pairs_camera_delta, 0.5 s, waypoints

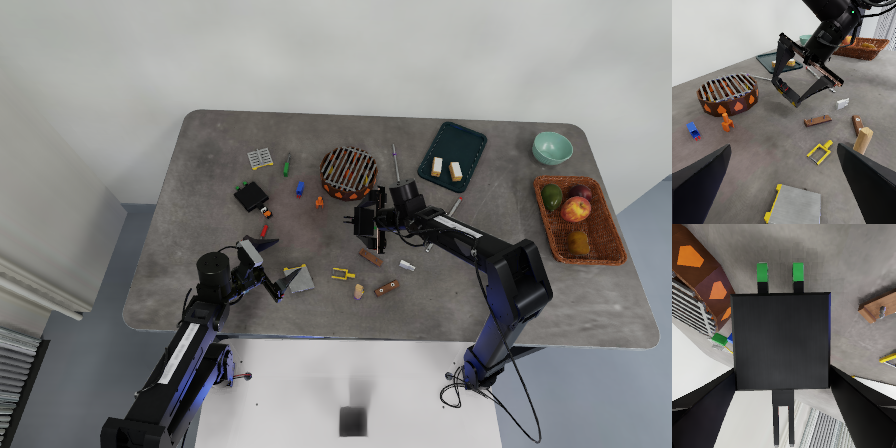R 65 -8 1016, -62 3 78, -4 100 -6, 76. L -119 77 889, 73 -37 57, 62 72 -33, 88. Camera 979, 2 -49 -87

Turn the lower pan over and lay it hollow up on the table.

R: position x=-39 y=+52 z=-132 rotation rx=-1.8 ry=-38.4 rz=+5.9 grip=-41 | L: position x=+74 y=+1 z=-21 rotation rx=+15.1 ry=+15.1 rz=+29.4
